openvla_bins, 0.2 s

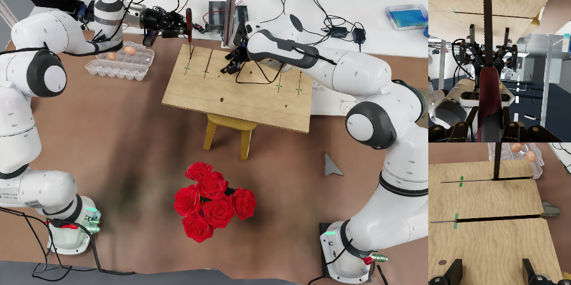R 45 -324 1206, -64 18 75, 26 -86 43, 71. L -98 -433 1114, 97 25 1, 21 -83 51, 30. Camera 1196, 2 -44 -90

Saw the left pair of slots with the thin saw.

128 128 128 128 128 128 203 127 123 102 137 130 128 0
